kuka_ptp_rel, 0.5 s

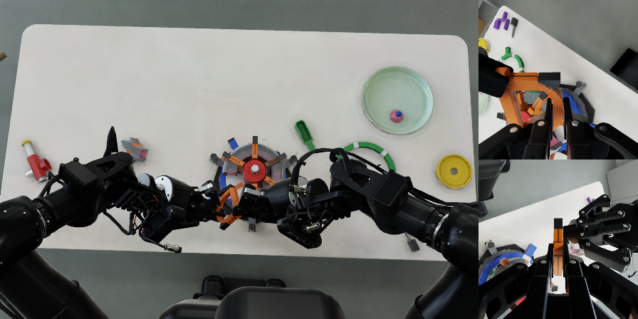R joints 126 -26 -34 101 -139 -29 22, 259 32 307, -13 66 -74, 32 73 60, 12. L joints -121 40 48 -107 137 30 -23, 258 81 261, -11 -65 -75, -58 66 -48, 13. Camera 140 29 1358, 21 1 -98, 5 -100 0

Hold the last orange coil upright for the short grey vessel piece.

R: PTP_REL {A1 -0.10, A2 0.00, A3 0.14, A4 -0.01, A5 -0.03, A6 0.06, A7 0.06}
R: GRIP(0.0)
L: PTP_REL {A1 0.01, A2 0.00, A3 0.00, A4 0.00, A5 -0.02, A6 0.02, A7 0.07}
L: GRIP(23.6)
